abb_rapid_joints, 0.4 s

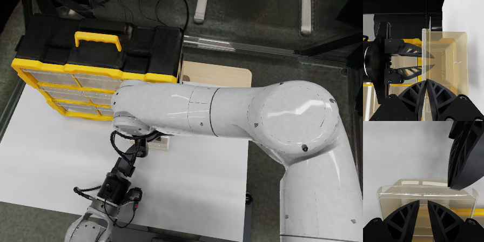R joints 0 -93 -30 -80 -5 -7 61, 373 99 92, 10 0 -99, -4 100 -1, 14. L joints 132 -96 -92 -100 103 -14 34, 323 136 96, 97 -22 0, 0 0 -100, 10. Camera 125 -34 844, 37 6 -93, 17 -99 0
T_ROB_R: MoveAbsJ [-0.5,-92.8,-29.9,-79.9,-4.7,-7.1,60.5], vmax, fine, tool0;
T_ROB_R: g_MoveTo 13.9;
T_ROB_L: MoveAbsJ [132.5,-96.3,-92.0,-100.3,103.2,-14.3,34.3], vmax, fine, tool0;
T_ROB_L: g_MoveTo 9.5;

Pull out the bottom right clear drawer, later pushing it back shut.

T_ROB_R: MoveAbsJ [11.0,-85.1,-22.1,-91.8,1.3,-6.8,65.7], vmax, fine, tool0;
T_ROB_R: g_MoveTo 14.7;
T_ROB_L: MoveAbsJ [130.2,-96.3,-92.1,-99.7,102.9,-14.4,32.4], vmax, fine, tool0;
T_ROB_L: g_MoveTo 0.0;
